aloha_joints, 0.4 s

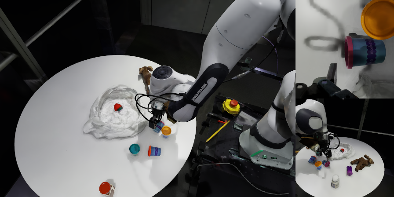R joints 5 15 4 -144 -5 160 19, 455 75 85, -1 0 -100, 11 99 0, 84. Camera 327 497 860, 24 -55 -80, -92 -40 0
[0.086, 0.268, 0.062, -2.516, -0.082, 2.797, 0.323, 0.96]

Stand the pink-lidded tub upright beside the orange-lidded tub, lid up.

[0.097, 0.441, 0.036, -2.472, -0.114, 2.930, 0.339, 0.96]
